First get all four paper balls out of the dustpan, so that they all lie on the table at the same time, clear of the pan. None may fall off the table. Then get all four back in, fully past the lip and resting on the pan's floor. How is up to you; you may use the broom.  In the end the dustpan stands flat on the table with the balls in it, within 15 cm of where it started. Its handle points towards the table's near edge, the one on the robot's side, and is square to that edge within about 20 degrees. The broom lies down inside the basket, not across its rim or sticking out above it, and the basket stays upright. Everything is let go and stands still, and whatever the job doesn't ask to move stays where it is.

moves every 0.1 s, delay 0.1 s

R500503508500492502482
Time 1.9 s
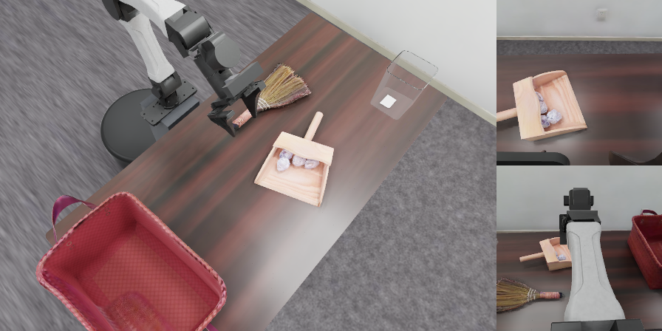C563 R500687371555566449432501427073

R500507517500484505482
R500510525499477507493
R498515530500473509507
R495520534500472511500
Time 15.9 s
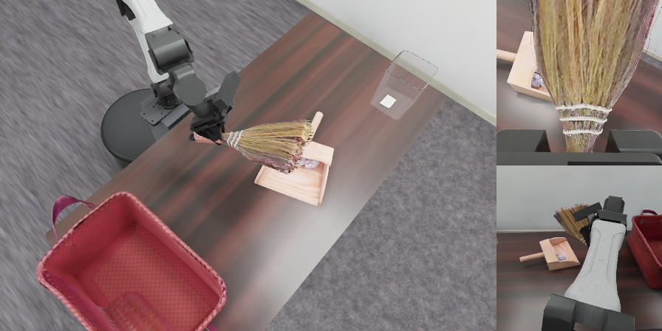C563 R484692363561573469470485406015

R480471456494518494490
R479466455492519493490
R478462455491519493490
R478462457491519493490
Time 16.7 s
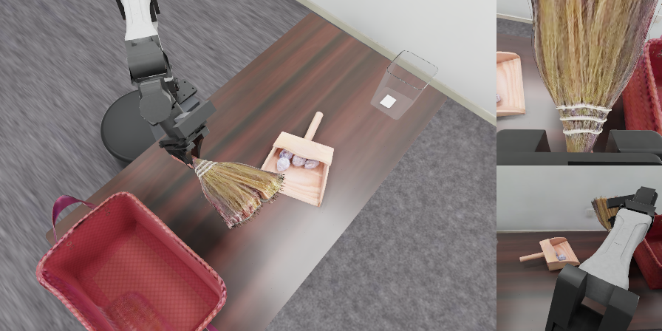C563 R470686343550570449438487422015

R490470478491508496490
R491472482492506497490
R493474484492505497490
R496479487493503498490
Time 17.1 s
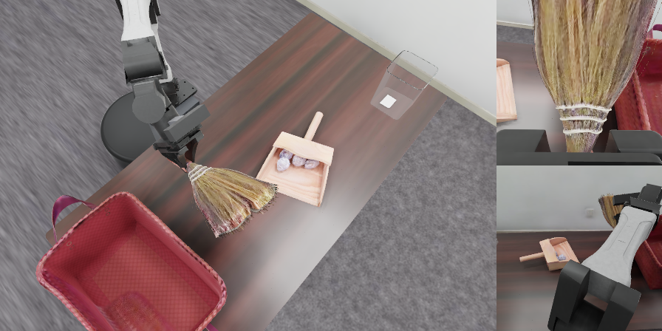C563 R468684340548569445434487426015

R497483491494502498490
R499486493495501498490
R500489494496501498490
R500492495497500499490
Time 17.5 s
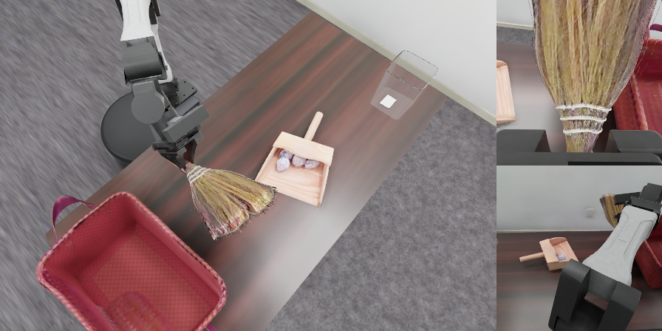C563 R468684339547568445433488427015

R501494496497500499490
R501496497
R501495497
R500494496497500499490
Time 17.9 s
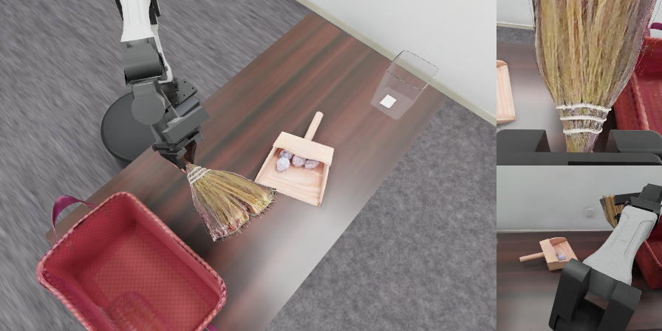C563 R468685339547569445433488427015

R499491495496500499490
R499490495496500499490
R500490495496500499490
R500490495496500499490
R500490495496500499490
R499490495496500499490
R500490495496500499490
R500490495496500499490
R500490495496500499490
R500490495496500499490
R500490495496500499490
R494482485492497498490
R489473474488494498490
R483471465487493498490
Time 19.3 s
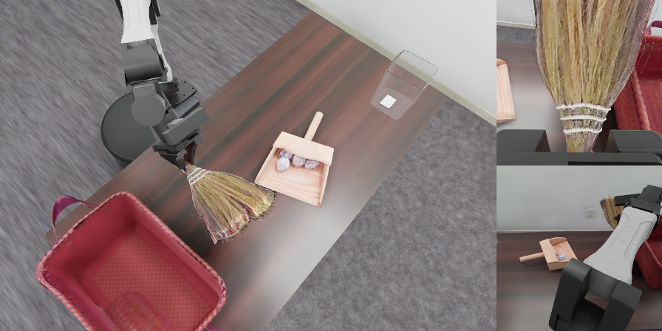C563 R467685338547569445433488427015

R480471461486492499490
R479477463488492500490
R479482465490493500490
R478485467491494500490
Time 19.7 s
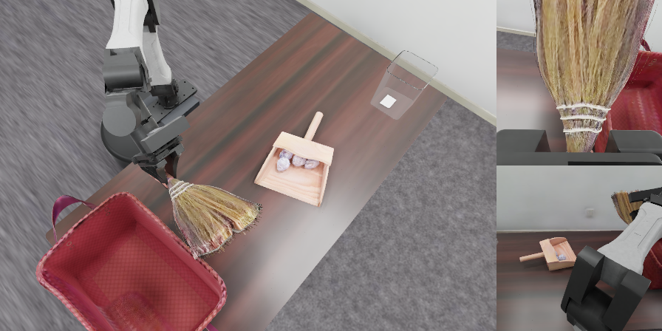C563 R457680325548564439434480428015

R478486468492494500490
R478486470493494500490
R477487470494494500490
R477490472494495501490
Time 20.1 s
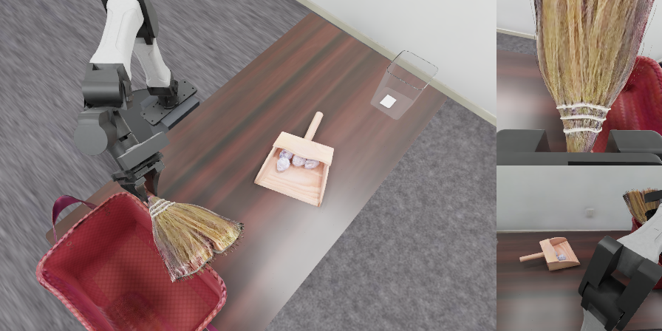C563 R449679316547561436434476428015

R477493474495496501490
R479497475495496501490
R481498472494496501490
R482506474495496502490
